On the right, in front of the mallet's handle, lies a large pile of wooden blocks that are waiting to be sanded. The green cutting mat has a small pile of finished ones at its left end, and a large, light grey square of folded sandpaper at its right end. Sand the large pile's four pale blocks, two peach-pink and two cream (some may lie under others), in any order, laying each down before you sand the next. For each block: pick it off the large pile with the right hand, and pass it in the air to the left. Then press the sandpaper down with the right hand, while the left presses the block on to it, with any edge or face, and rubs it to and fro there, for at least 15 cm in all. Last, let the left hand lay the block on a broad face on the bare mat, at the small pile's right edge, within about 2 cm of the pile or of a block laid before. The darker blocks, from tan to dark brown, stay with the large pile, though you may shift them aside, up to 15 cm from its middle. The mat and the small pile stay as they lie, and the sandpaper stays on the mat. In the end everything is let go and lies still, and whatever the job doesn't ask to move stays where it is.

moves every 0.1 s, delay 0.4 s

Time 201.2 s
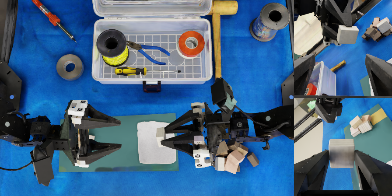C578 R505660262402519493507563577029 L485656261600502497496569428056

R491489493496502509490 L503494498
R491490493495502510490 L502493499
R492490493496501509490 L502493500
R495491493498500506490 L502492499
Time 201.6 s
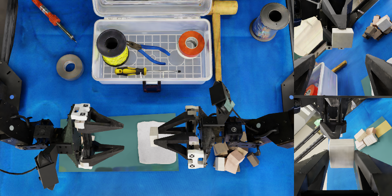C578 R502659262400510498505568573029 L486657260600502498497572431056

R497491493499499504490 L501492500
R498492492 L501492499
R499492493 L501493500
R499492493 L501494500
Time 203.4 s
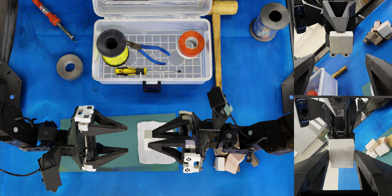C578 R499657260400500500500571570029 L489655259600500497498571430056

L510504502
L510504502
L507503502
L507503502
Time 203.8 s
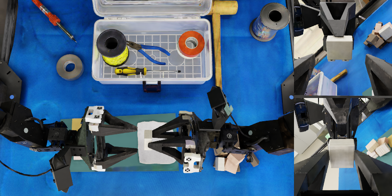C578 R499657260400500500500571570029 L494656259600500497498572430056

L508504502
L507503503
L504503504
L502503503
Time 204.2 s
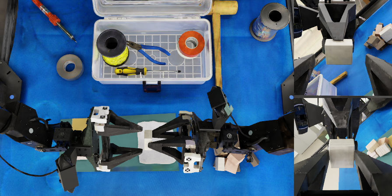C578 R499656260400500500500571570029 L496656259600500497498572430056

L501503502
L501503502
L501503502
L501502502
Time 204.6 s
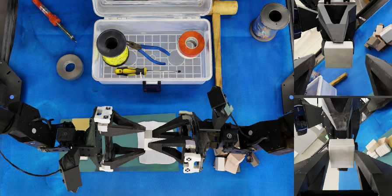C578 R499656260400500500500571570029 L498656259600500497498572430056

L501501502
hold
hold
hold
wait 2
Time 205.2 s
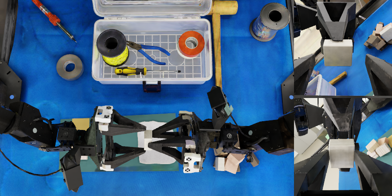C578 R499656260400500500500571570029 L498657259600500497498571430056

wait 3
L500500499500499500460
L500500499500499500460
L500500499501500500460
L500500499501500500468
L499501498501500500468
L499501498501500500468
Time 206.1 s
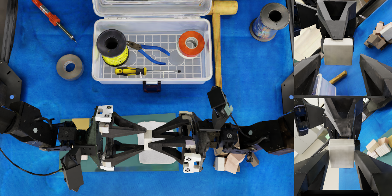C578 R499657260400500500500572570029 L498657260600500498498571430038

R499500500500500500525
R499500500500500500525
R500500500500500499520
hold
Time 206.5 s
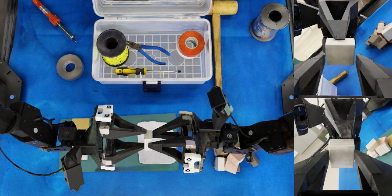C578 R499657260400500500500572570029 L498657260600500498499571430033

hold
hold
hold
R502500500 L498499500
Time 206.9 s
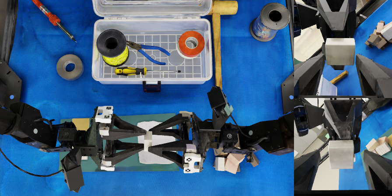C578 R499657260400500500500572570052 L498657260600500498499572431033

R504499500 L495500501
R510501500502499499500 L490500500499501501490
R516504499503498498500 L485502500498502502490
R516509498508497493500 L486505501495503505490
R514513495512495489500 L489509503492503508490
R510519495514493486500 L494513504491503510490
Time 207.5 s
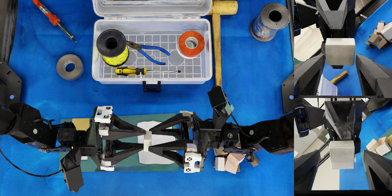C578 R500656261400501500500572570052 L497657259600501498498572431033

R507523497515492484500 L498516506490502511490
R505525499516491483500 L500518509490501511490
R504525502515491483500 L501518508490501511490
R504524501514490484500 L501519508490500512490
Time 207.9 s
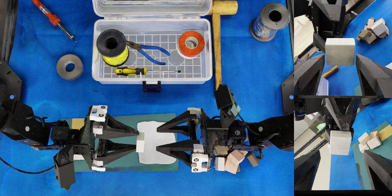C578 R504658261400509497503564577052 L494660259600507494491567426033

R503523501514490485500 L501519508490500512490
R502521500513489485500 L501519507489499513490
R501520499513489485500 L502517507489499512490
R501520500513488485500 L503517506489498512490
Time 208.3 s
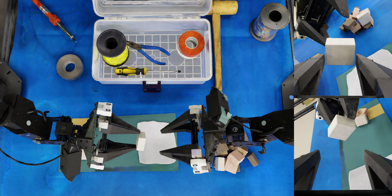C578 R507668260406532488504545589052 L494667261597521490480554418033

R501520499512487485500 L504517506489498512490
R501522500512488485500 L504519507489497513490
R501524502512489485500 L504520507489497514490
R502526501513489484500 L504521507490496514490
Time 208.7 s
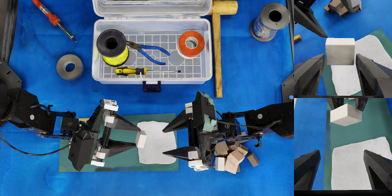C578 R509675260416552482498529596052 L494674262593535487474538411033

R502526502513489484500 L504521507490496514490
R501524502513490484500 L504519507490496514490
R501523501512490485500 L504517507490495514490
R501521501509493487500 L503514506493496511490
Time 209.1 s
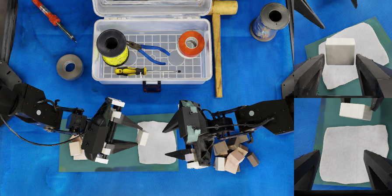C578 R510681260428566479488517598052 L494680263587546485472522407033

R500517501506495491500 L503513505495497508490
R500516501503497494500 L503512504498499504490
R499515501501499497500 L503511504
R498514502 L502509503
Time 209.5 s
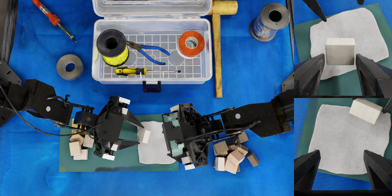C578 R511689260445582483475504597052 L495687264578560482475503403033

R497510501 L502505503
R498510501 L502504503
R499511501 L500508503
R500512501 L499510504
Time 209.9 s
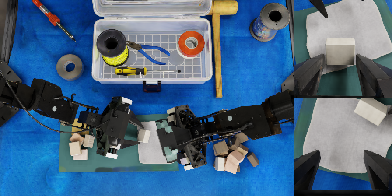C578 R512693260449585483472502596052 L495692265576562481475501403033

R501511502 L498510504
R502509502 L497510504
R503509502 L496510505500499503490
R504510502 L495510504501499503490
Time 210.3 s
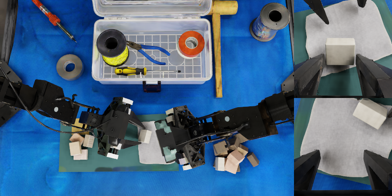C578 R511695260449584483472502596052 L496692264578560481475501403033

R504509502 L495510505501499503490
R505509503 L495510504501499503490
R504509502 L495510505501499504490
R504509502 L495510505501499504490
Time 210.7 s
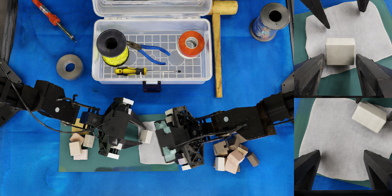C578 R510696260448584483472502596052 L496692264578559480475500403033

R504508502 L495510505501500504490
R504507502 L494510505501500504490
R504507502 L494510505501499503490
R504507502 L494510505501499503490
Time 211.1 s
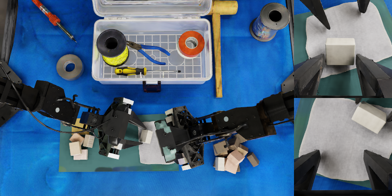C578 R510696260448584483472502596052 L496692264578559481476500403033

R504507502 L494510504501499504490
R504507502 L494510504501500504490
R504507502 L494510505501500504490
R504506502 L495507496502502504490
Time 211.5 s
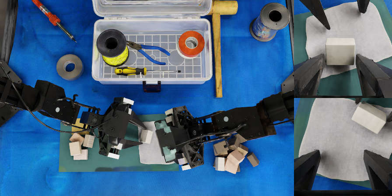C578 R510696260448584483472502596052 L497692264578559480476500403033

R504505502 L495504489502503504490
R504505502 L496505478501505503490
R504506502 L497505466501508503490
R504506502 L497506463501509502490
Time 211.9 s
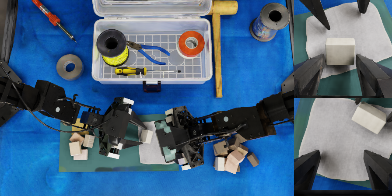C578 R510696260448584483472502596052 L497692264578559480475500403033

R504505502 L497506469501508502490
R504506502 L497506492501503502490
R504506502 L496505509501499502490
R504506502 L497505528501494502490
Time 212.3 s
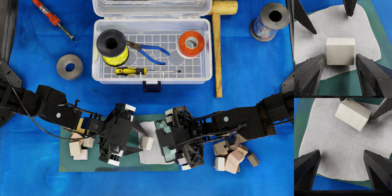C578 R510696260448584483472502596052 L497692258577560477471500404033

R504506502 L497505541501491502490
R504506502 L497505538501491503490
R504506502 L496506536501491503490
R504506502 L495505533501492502490
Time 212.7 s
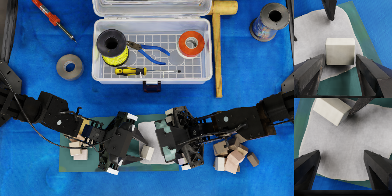C578 R510696260448584483472502596052 L497692254576560474467500405033

R504506502 L495505516501497502490
R504505502 L495505499501501502490
R503505502 L495505479501506503490
R504505502 L494506466501509503490
